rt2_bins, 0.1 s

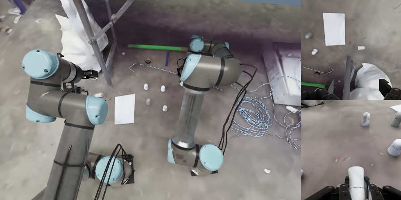R 558 -247 30, -57 31 -76, 47 88 0, 29. L 374 304 428, 50 1 -87, 1 100 1, 88. Camera -86 40 1007, 47 -3 -88, -11 -99 -2

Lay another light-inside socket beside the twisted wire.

0 128 128 127 128 128 128 255 128 128 128 128 128 128 0
